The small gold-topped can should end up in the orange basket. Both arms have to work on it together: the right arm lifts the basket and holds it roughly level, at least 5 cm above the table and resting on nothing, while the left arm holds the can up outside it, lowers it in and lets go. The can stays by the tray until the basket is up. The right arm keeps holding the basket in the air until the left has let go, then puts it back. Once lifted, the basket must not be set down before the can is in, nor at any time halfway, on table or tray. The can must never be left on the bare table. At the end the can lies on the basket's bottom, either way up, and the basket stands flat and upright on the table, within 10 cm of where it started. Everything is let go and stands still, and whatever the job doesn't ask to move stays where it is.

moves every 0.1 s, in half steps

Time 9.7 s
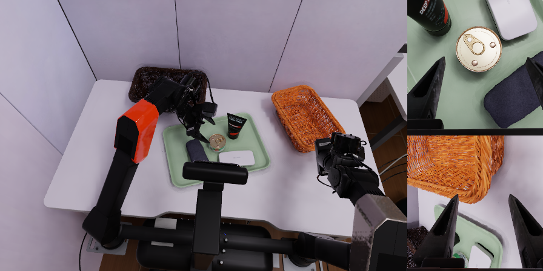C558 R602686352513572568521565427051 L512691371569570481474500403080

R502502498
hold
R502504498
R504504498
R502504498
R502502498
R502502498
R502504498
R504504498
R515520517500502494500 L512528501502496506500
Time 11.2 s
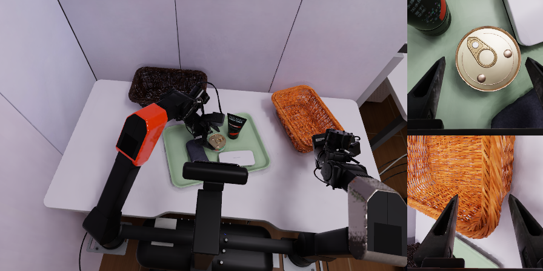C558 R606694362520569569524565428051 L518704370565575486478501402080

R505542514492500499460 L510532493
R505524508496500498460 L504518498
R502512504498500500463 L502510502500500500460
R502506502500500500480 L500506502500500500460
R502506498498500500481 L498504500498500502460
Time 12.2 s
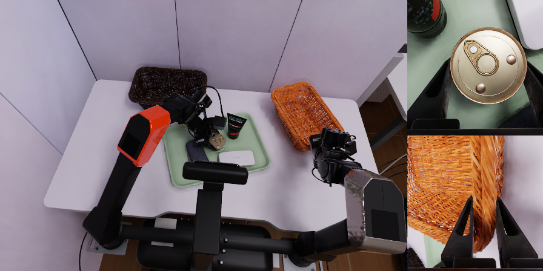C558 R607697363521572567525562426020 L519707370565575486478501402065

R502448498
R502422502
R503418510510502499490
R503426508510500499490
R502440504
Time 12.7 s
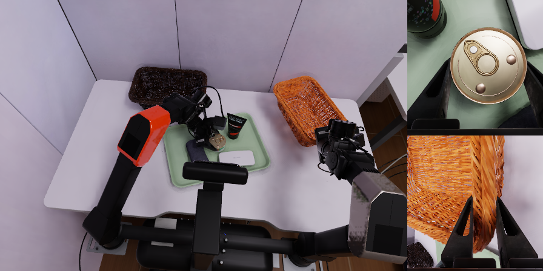C558 R607685362520573565525561425020 L519707370565575486478501402065

R502446504
R502450506506502500490
R504460504
R504468504
R502472502
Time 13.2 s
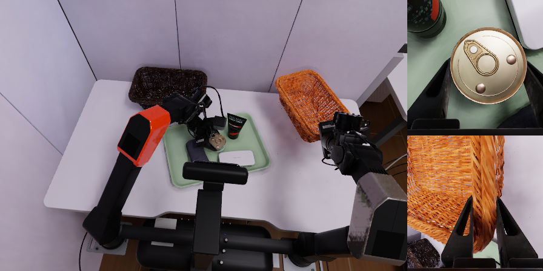C558 R606678362520573566525561425020 L519707370565575486478500402065

R502474502
R504472502
R504472504
R504472504
R502478504
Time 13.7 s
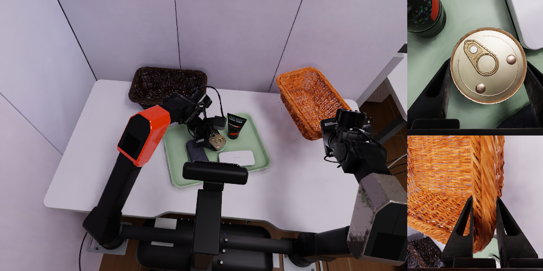C558 R606674363520573566525561425020 L519707370565575486478500402065

R502484502
R502490502
R504490502
R504488502
R504488502
R502488502
R502488502
R504490502
R504490502
R502490502
R502490502
R504490502
R504488502
R502488502 L498484500
R502490502 L496466498
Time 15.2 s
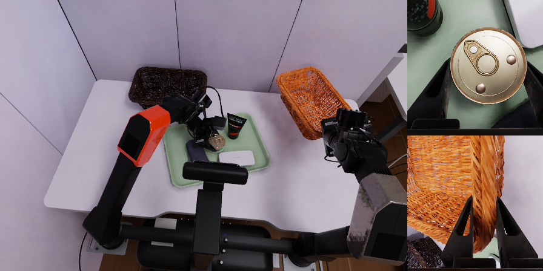C558 R606674362520573566525561425020 L518707369563576484478498402065

R504488502 L490436493
R504488502 L481410485
R502490502 L468396474506500496490
R502488504 L460394471506500496490
R502488504 L462414474506498496490
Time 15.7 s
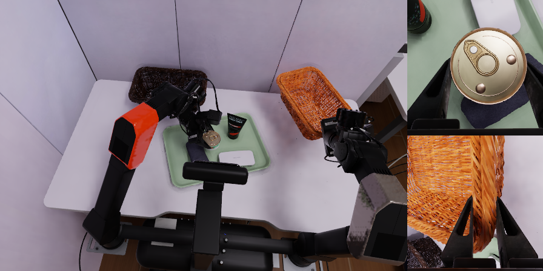C558 R606674362520573566525561425020 L512689362563576483478497403065

R504488502 L471434480506498496490
R504490502 L485462489
R502490502 L494482496
R502490502 L500494504
R502490502 L500498504
R504490502 L500498504
R504490502 L502498504
R504490502 L502496504
R502490502 L502498504
R502490502 L502498504
R502490502 L500498504
R502492502 L500498504
R502492502 L502498504
R502492502 L502496504
R498494474 L517480487502496496490
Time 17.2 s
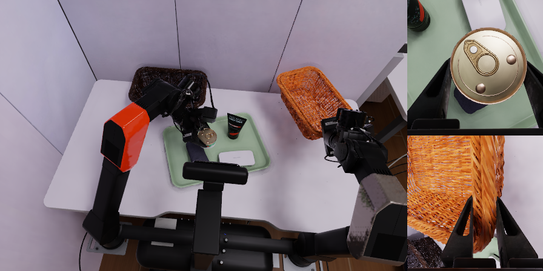C558 R606673362520572566525561425020 L509683360563576485479498402065

R494498444 L534464472501492492490
R495496450 L530464474503496492490
R487496451504494500490 L532458468505496492490
R480498445504488500490 L538456465503492492490
R475502429502486498490 L545446455505492490490
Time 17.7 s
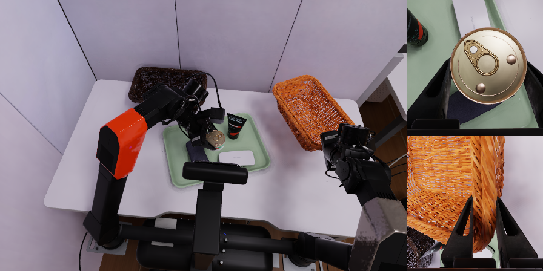C558 R603675350517572567529562427020 L516676353567573490488498401065

R485498449502492498490 L534458466505496492490
R479496453504488500490 L532456468505496492490
R471500448502480500490 L538456465501490492490
R466504436502478500490 L549446457503492490490
R477498455504486500490 L536454466505496490490
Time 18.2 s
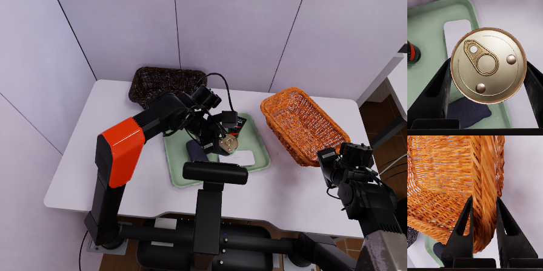C558 R597676337508572569539562431020 L525667344571571495494499400065

R475498458504484498490 L534454468505496490490
R467502454502476498490 L540452465503490492490
R465504452500476500490 L542452463503494490490
R463500454502474500490 L528468474503500492490
R457502455502466498490 L510488493
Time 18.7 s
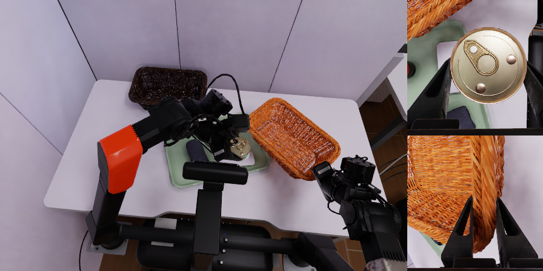C558 R589677327494572569553561441020 L532660337574567499499500400065

R455502457500462498490 L504494504
R458502465500464498490 L504494502
R461500479500464500490 L504496502
R459498487500462500490 L502496502
R466498496500464500490 L502494504
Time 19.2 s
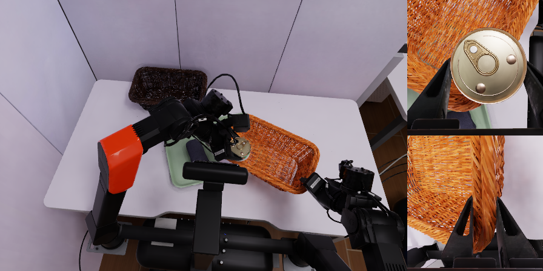C558 R579677320473572564571560463020 L532660337574568500499500400065

R466498502498464498490 L502492504
R471498510496468498490 L502494502
R473498514496470500490 L504494502
R479500515496476500490 L504494502
R489504509496488500490 L502494504
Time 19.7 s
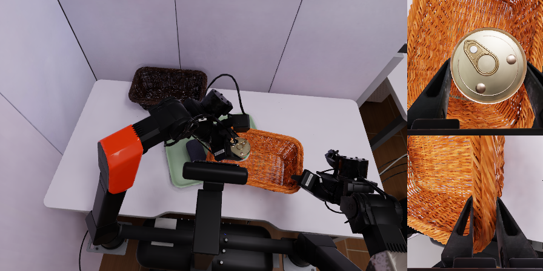C558 R573676322460573556579558480020 L532660337574568500499500400065

R491502509496490502490 L502494504
R489498509498488502490 L502492504
R489498513498486500490 L504492502
R489500513498486500490 L502494502
R489500511496488502490 L502494502
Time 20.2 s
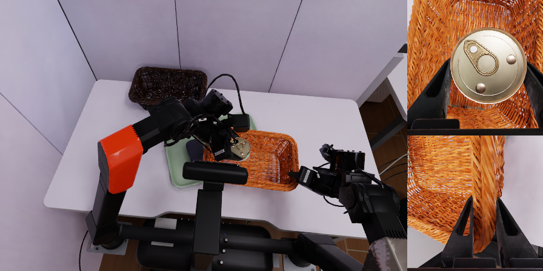C558 R570676325455573551581558489020 L532660337574568500499500400065

R492502507496492500490 L502494502
R496502502 L502494502
L502494502
L502494502
L502494502
L502494502
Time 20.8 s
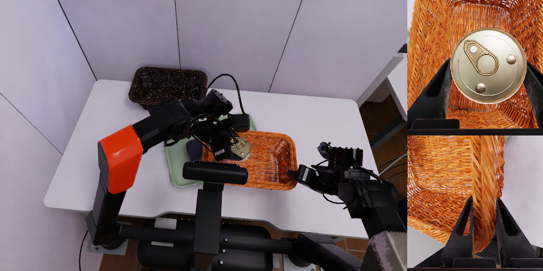C558 R570676325454574549581558490020 L532660337574567500499500400065

L502494502
L502494502
L502494502
L502496502
L502496502
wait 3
L508528503500500506490
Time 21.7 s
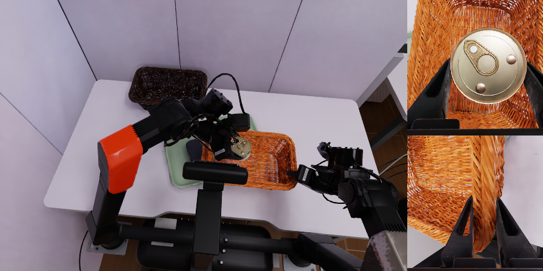C558 R570676325453574549581558490020 L532659338574567500500501400065

L516558507499500514490
L514550505499500512490
L518562503497500512490
L520562505499500510490
L520562505501500510490
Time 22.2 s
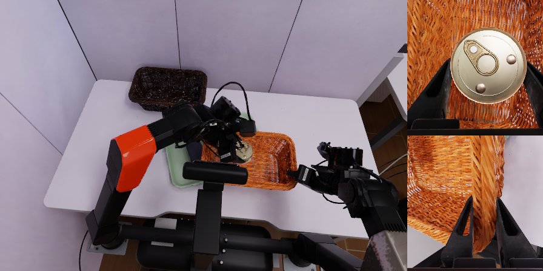C558 R570676325453574549581558490020 L536671340569573502501501400065

L514548501501500510490
L512542497498502506490
L510538497
L506530498
L502526496500502504490
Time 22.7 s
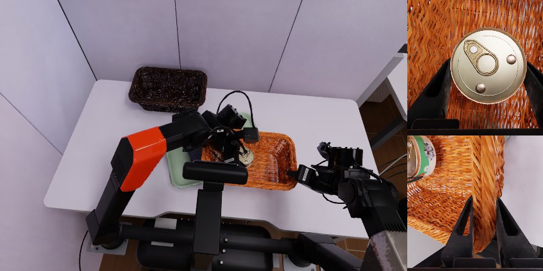C558 R570676325453574549581558490020 L538680341565576501501500400065

L502520496
L504518496
L504518498
L502514498
L502512496
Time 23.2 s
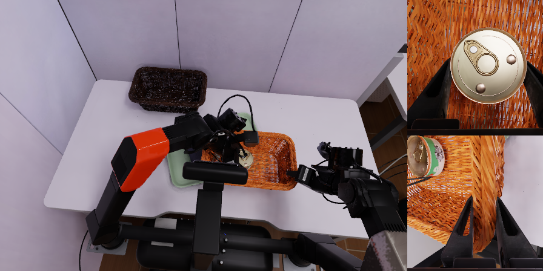C558 R570676325453574549581558490020 L539684340565576501501501400065

L502514496
L502510496500500502515
L500504496500500502515
L500500498500500500513
hold
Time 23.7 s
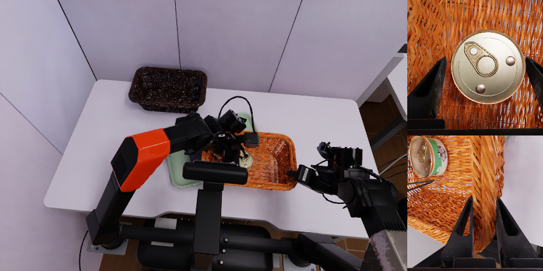C558 R570676325453574549581558489020 L539685340565576501501501400078

hold
L498504498
L498504498
hold
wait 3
L496474498
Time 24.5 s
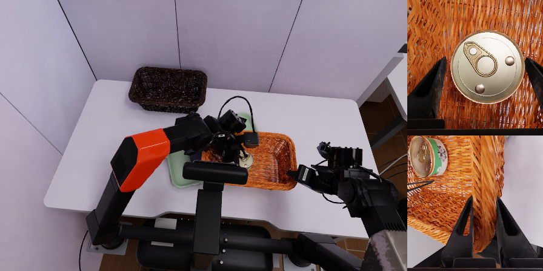C558 R570676325453574549581558490020 L538685340564577501501501400078

L492444501500500498500
L490422501501500490500
L484420497501500488500
L478420493499500488500
L484442499501500490500
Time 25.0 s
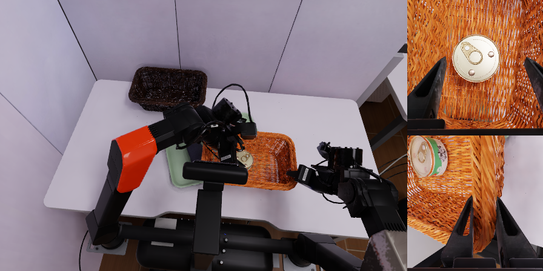C558 R570676325453574549581558490020 L535669338569572501500501400078

L476448502501498488500
L464444498501498488500
L458442499501496488500
R507502492500510502490 L444448502501492490500
R515504483500520502490 L430464505500490496500
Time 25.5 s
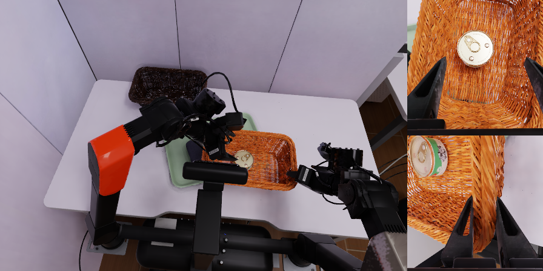C558 R570676324454574550580559487020 L526658338574567503504501400078

R515502483500518500490 L442478506500490498500
R521500483502524500490 L442476506500492498500
R529504480502536502490 L436478506500492500500
R537504484502542500490 L430480509500490500500
R535500488504540502490 L434476506502490498500
